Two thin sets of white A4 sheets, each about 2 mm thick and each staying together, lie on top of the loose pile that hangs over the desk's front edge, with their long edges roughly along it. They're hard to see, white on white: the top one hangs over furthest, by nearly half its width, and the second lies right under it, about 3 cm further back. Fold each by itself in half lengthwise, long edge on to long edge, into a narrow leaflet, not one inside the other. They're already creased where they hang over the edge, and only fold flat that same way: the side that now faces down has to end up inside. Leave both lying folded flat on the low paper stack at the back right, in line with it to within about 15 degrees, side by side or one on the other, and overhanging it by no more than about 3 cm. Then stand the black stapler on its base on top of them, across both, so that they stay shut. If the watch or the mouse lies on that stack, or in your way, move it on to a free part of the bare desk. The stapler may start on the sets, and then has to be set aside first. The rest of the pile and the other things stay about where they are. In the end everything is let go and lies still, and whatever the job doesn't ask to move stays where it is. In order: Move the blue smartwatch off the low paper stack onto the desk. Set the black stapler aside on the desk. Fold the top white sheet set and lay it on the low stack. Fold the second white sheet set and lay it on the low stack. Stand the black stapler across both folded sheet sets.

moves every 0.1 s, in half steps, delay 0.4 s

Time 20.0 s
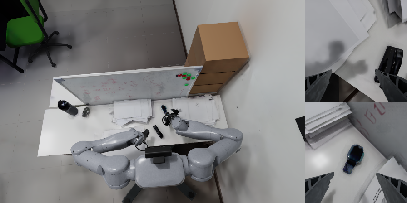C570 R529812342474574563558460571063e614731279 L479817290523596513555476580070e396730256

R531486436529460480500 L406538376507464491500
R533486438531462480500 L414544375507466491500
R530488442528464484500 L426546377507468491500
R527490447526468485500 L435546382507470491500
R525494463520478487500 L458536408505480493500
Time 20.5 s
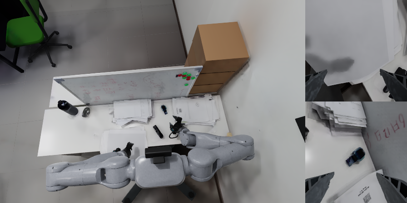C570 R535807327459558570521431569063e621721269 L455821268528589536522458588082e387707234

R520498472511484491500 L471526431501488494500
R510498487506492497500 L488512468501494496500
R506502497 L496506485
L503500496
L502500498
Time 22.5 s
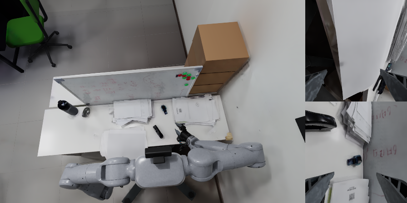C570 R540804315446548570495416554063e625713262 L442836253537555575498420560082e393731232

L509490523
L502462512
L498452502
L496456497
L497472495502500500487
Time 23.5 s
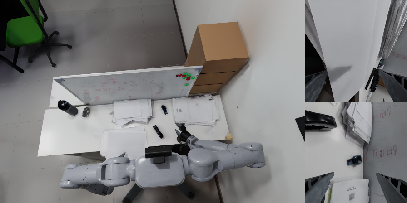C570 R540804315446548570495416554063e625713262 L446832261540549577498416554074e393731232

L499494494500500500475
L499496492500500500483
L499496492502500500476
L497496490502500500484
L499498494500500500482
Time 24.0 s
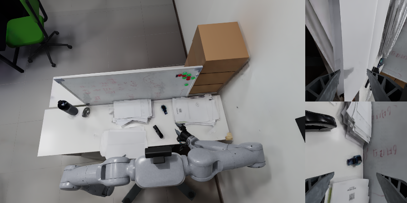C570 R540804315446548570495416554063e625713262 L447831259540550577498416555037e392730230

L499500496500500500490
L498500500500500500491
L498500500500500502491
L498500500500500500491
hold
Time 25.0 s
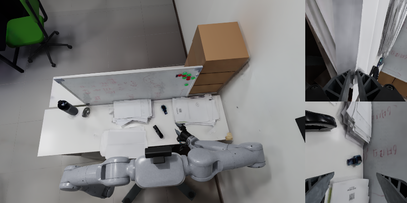C570 R540804315446548570495416554063e625713262 L446831258540549577497416555010e392729230

L503412535
L506392543500498500491
L510386548
L516392549
L513418538502498500491
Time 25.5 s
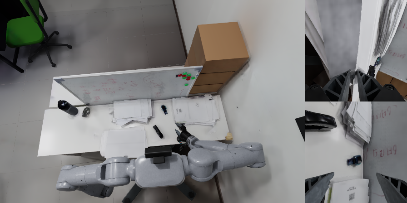C570 R540804315446548570495416554063e625713262 L447821261540550577498416555009e390721231

L510442528
L506472513
L503488506
hold
hold
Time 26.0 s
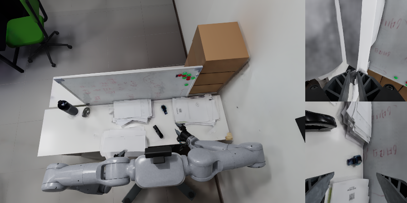C570 R540804315446548570495416554063e625713262 L449800269538550578497416555009e387702233

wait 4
L517494524506498501491
L534486547512498502491
L560476579518498498491
L574474595522498499491
L586476607521496497491
L588484609515496496491
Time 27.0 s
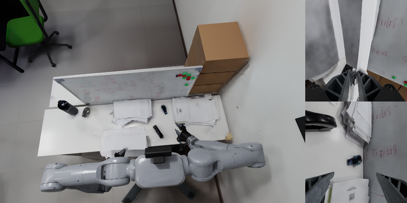C570 R540804315446548570495416554064e625713262 L452796275537547580498414551009e387703234

L588488609511498495491
L588490609508498497491
L590492609508498497491
L590492611508498497491e549610529
L585494604506498497491e556602530
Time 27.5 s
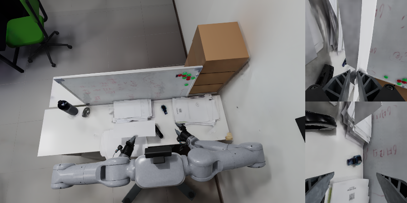C570 R540804315446548570495416554064e625713262 L471794300535537586498408540009e390721236

L576496597506496497491
L559498573
L543496552
L521498525
L507498509e511512495
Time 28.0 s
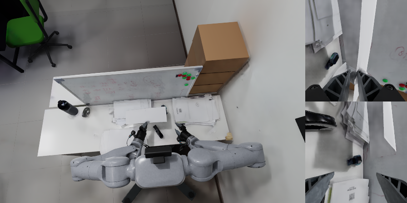C570 R540804315446548570495416554064e625713262 L492794325533533588497407536009e399743243

Le506508489
L500504498
hold
hold
hold
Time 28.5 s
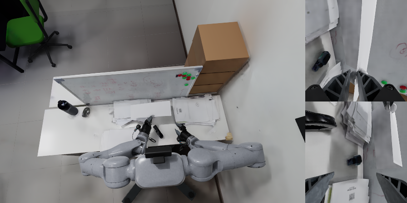C570 R540804315446548570495416554064e625714262 L497793332533531589496406534009e405750248

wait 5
R479486507506502499492
R458474514512502500492
R422454522518502502486
R405446528524504501490
R399446527522502503488
R408456524518500504492
R431478531512500504492
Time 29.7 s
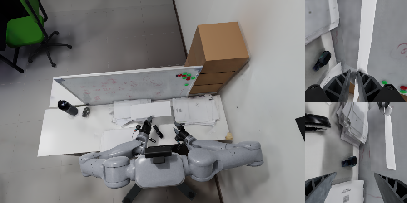C570 R534800319450543575494412547053e623718265 L497793332533531589496406534009e405751247

R449496537506500503495
R466508540502500500493
R471510538502498500495
R480510532502498500485
R482508526502500500487
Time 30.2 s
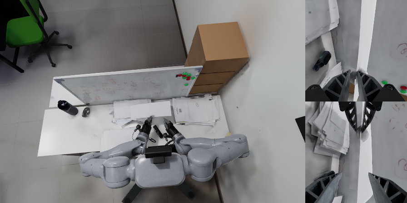C570 R517792326451532581496406535039e617730274 L497793332533531589496406534009e405751247

R490504515500500500472
R495500505500500500478
R500502500500500500490
R500502500500500500491
R500502500500500500491
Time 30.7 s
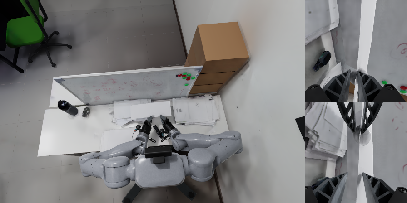C570 R511794333450531581496406534016e612735279 L497793332533531589496406534009e405751247

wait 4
L502498500500500500514
L500498498
L501498496500500500513
L497504495
L494502487500498502513
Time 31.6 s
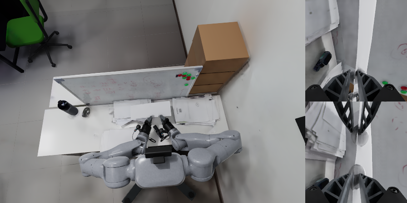C570 R511794334450531581496406534009e612735280 L497793332533531589496406535010e405751247

L490498483500498502512e496498473
R526494500496500499491 L483496461498500500514e486488458
R551490497492500499491 L475492446496500499508
R591484500490502497491 L458510422488502502513
R613480501488504496491 L446526406482502502510
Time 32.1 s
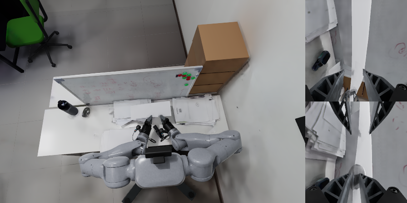C570 R511794334450531581496406534009e613733278 L497791330533530589496406533034e403749245

R631478504486506496491 L437546399473502502514e455420445
R635478502486504496491 L433556398469504504509e460416456
R639480503487504494491 L429558400469504504513
R639482503485506492491 L429558400469504504509
R637484498485506494491 L433558400469504504513
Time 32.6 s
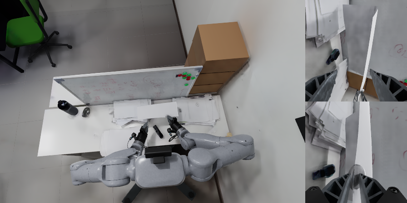C570 R530791332449540576497410544009e622718267 L487794311535539585496410543054e396738235

R639488499485506494491 L433558398469504504509
R642496497483506494491 L438562395469504504513
R640496495483506494491 L442564393469504504508
R638500493481504493491 L450568392469504504505
R637502490481504493491 L454568391471504504500
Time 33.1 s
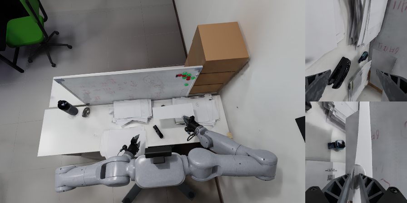C570 R557788330450551570496418557009e626697249 L473805290537557573497422562072e389720231

R626504493483504494491 L466564396473504502500
R614506491484504496491 L473562403473504502500
R586504493488502496491 L482548427479502503500
R563502496491502495491 L487534448486502502500
R530498500 L494518471492502501500
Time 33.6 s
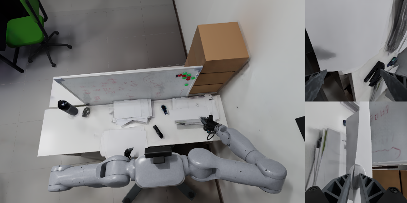C570 R591789327453565559495431572009e624687239 L461821262539574554501441581082e388713232

R512498502 L494510487
L497504495
L497504495
L497504495
L497504495
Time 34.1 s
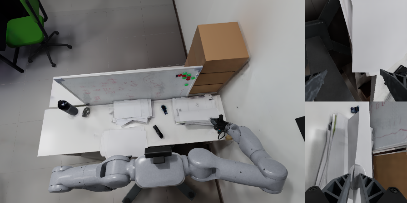C570 R603790325455570555494436577009e624686239 L459828252540580546502449586082e388714231

L497504495
L498502498
hold
hold
hold
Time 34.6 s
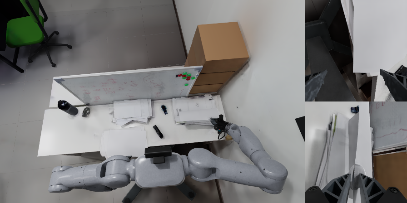C570 R603790325455570555494436577009e624686239 L459829251539580545503450586082e388714230

R501508520488502500491 L505504507508502499500
R503514539474504498491 L508508513519502496500
R493520580472502498491 L511516522529504492500
R487524607474502500491 L515520524536506491500
R480534616488500502491 L517522526538506491500
R479544610 L519522527538506491500
R480564586512498502491 L514522528531504492500
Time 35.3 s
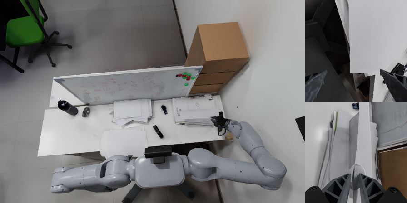C570 R605792330458577547495447584009e625690244 L460829254542575552503442581082e389718229

R482572572524498503491 L514520528525504495500
R485578538526498503491 L514516530517502496500
R491578523524500501491 L516516530510500497500
R491578509524500501491 L516514530506500499500
R491578505526498503491 L518514529
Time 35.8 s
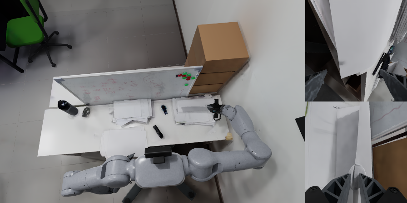C570 R603802355458578546496447585009e625708261 L464834259550553569501420560082e395732224

R492572499522498503491 L516514528
R492564499518500502491 L515512526
R490538497508500501491 L508484517
R491520493 L503456508
R496504497 L498462500502500500491e485470492
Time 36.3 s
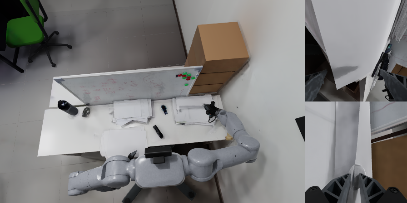C570 R603819362457561566497426567009e622720269 L469839266551548571501417555082e398738223

R496502499 L497480494500500500491e493482489
R496502499 L497494492500500500479
R496502499 L501498494500500500484
L499502494500500500475
L499504492500500500483
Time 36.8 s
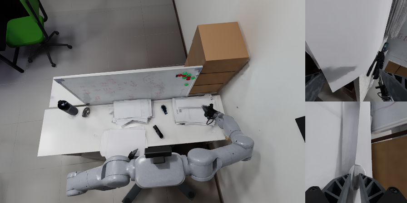C570 R602824362456559568497423564009e620725270 L470833267551547572501416555074e397737223

L499506492500500500474
L501506490502500498482
L501506490502500498473
L502508488500500500482
L501504494500500500481
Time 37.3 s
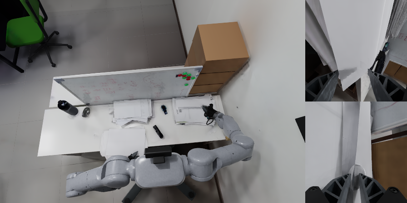C570 R602824362456559568497424564009e620725270 L470834265551548572501417555036e397736222

L500500498500500500490
L500500500500500500491
L500500500500500500491
L500500500500500500491
hold
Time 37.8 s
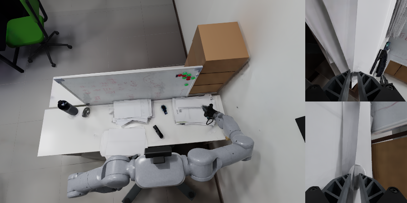C570 R602824362456559568497424564009e620725270 L470835264551547572501416555010e398737221

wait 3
R502500498500500500514 L500490502
R503498496500500500508 L499482504
R505496495500500500516 L497474508
R507492491500500500509 L497468510
R518478474500500500516 L498462512
R526466459500500500511 L498460514500498500491
R507464450502500500510 L498460514
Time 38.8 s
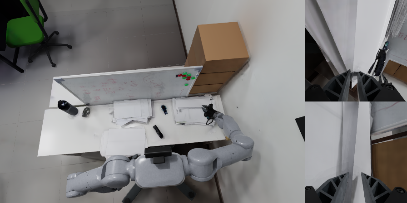C570 R601824362456559568497424564021e621724269 L470833264551547572501416555010e397735222

R477466448504498501505 L498460514
R431472444506494503500 L498460516
R405472445506494503500 L500460516500498500491
R385472440505492505500 L500460516
R383470440507492505500 L500460516
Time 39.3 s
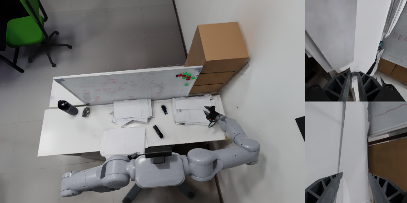C570 R601817353455557569497422563040e624717265 L470823267551547572500416555010e393728224

R383472440507492505500 L500460518
R381472439507492505500 L500460516
R381470441507492505500 L500460516502498500491
R379472441507492505500 L500462516
R379472441507492505500 L502462516
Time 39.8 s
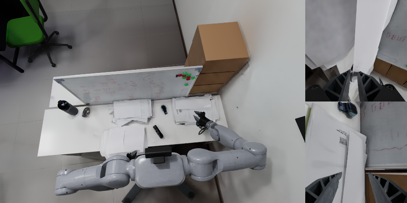C570 R574810340450551570496418557040e626710260 L470814271550548572500417555010e390721227

R375472441505492507500 L500464516
R381472443505494507505 L500470514
R386474446507494507505 L500474512
R415480458505494507500 L501480510
R438486469501496506500 L499484510500498500491
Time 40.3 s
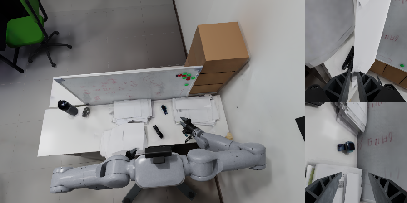C570 R545803327445545570494414550040e625713260 L470804274549547573499416555010e388715230

R470494486 L499490506
R487498492 L499494504
hold
hold
hold
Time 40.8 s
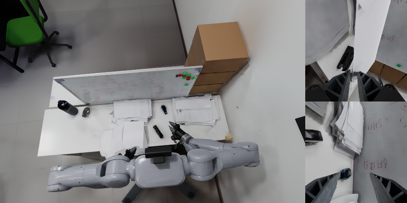C570 R526798318441540570496412547044e623721263 L470800276549548573499416555009e387711232

L511518493
L520540485
L522558475
L516564472
L506568471500502500491
L498568469500504500491
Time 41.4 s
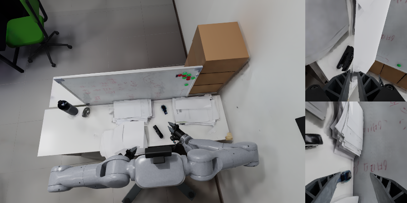C570 R526798318441540570496412547044e623721263 L471802275549547574499416554009e388713231

L492568471
L492566473500504500491
L495556479
L496546487
L499540492
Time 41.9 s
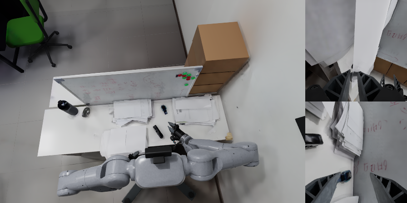C570 R526799318441540570496412547044e623721263 L473818268550547573500416554009e392726225

L499538494
L499536494e519522482
L499534494e519520482
L497522495
L498508498
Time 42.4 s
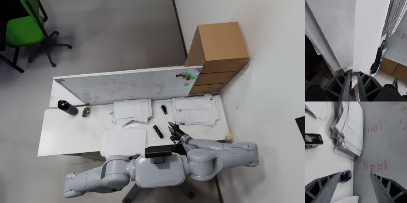C570 R526799318441540570496412547044e623721263 L472830264551547572500416555009e396734222

hold
hold
hold
L499470504510500499491
L501440510520500501491
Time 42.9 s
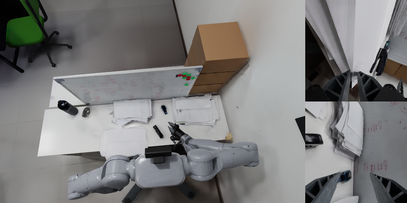C570 R526799318441540570496412547044e623721263 L471835263551547572500416554009e399738219

L500412516524500499491
L499396522524498499491
L496392528514498500491
L500392532506496499491
L498414530
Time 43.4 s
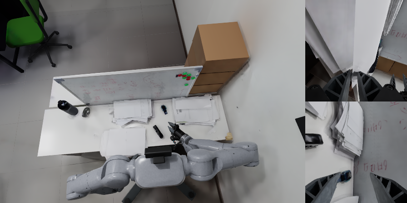C570 R526799318441540570496412547044e623721263 L471827265551540576500411546009e398735220

L501436522
L498470512
L499490504
hold
hold
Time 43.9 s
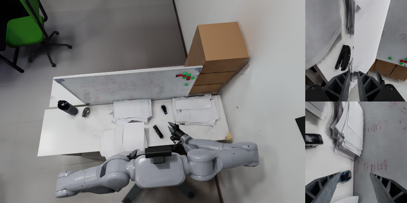C570 R526799318441540570496412547044e623721263 L471802272549532581499407537009e391723224

L511524493
L522548487
L529560480
L534562474
L524568473500502500491
L514572474
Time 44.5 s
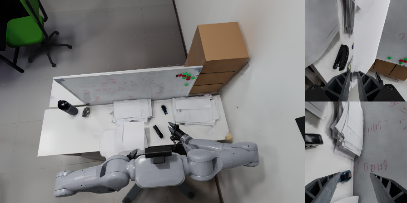C570 R526799318441540570496412547044e623721263 L473805271549532581499407537009e392724223

L494576481504502501491
L488576484506502501491
L483568490
L489558494504502501491e535536483
L490552499e535534483
